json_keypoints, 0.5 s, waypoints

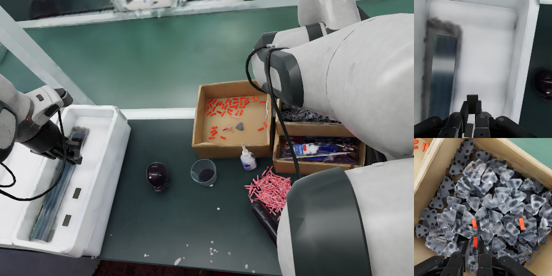R 634 -215 121, 1 0 -100, 48 -88 0, 17. L 469 368 149, 1 -1 -100, 5 -100 1, 14. Camera 153 -195 866, 45 28 -85, 13 -96 -25
{"right": {"points": [633.0, -214.9, 240.7, 624.8, -199.2, 120.6, 642.5, -231.2, 120.8]}, "left": {"points": [468.0, 369.5, 269.3, 469.8, 351.1, 149.5, 468.1, 385.2, 149.1]}}

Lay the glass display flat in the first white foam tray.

{"right": {"points": [632.1, -215.1, 240.9, 623.7, -199.0, 120.9, 641.7, -231.6, 121.0]}, "left": {"points": [466.1, 375.8, 239.0, 465.9, 366.2, 118.9, 466.7, 386.2, 119.0]}}
